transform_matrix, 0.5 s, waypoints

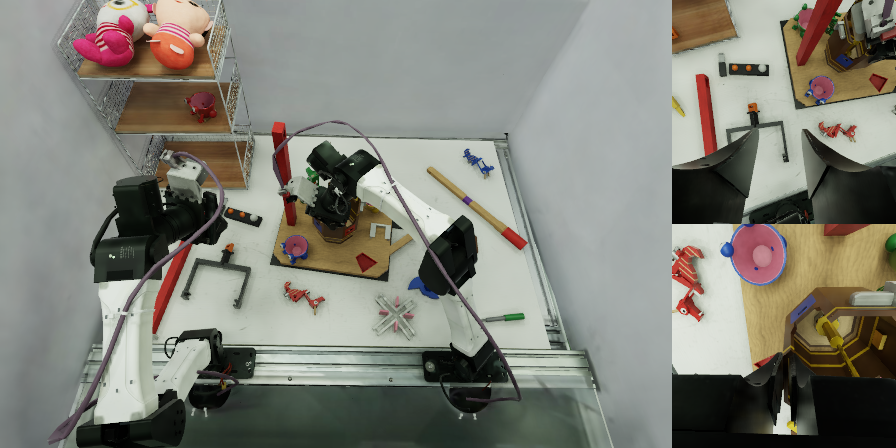R 319 26 142, 5 36 -93, 99 -13 0, 4. L 234 273 293, 76 -31 -57, -31 -95 11, 46. Camera -160 31 953, 51 -2 -86, 1 -100 3
right matrix: 0.119 0.992 0.049 0.319 0.924 -0.129 0.361 0.026 0.365 0.002 -0.931 0.142; gripper: 0.004
left matrix: 0.572 -0.306 0.761 0.234 -0.094 -0.946 -0.310 0.273 0.815 0.106 -0.570 0.293; gripper: 0.046

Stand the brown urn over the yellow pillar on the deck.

right matrix: 0.127 0.991 0.053 0.320 0.922 -0.137 0.361 0.026 0.365 0.003 -0.931 0.125; gripper: 0.000
left matrix: 0.573 -0.306 0.760 0.234 -0.094 -0.946 -0.310 0.273 0.814 0.106 -0.571 0.293; gripper: 0.045
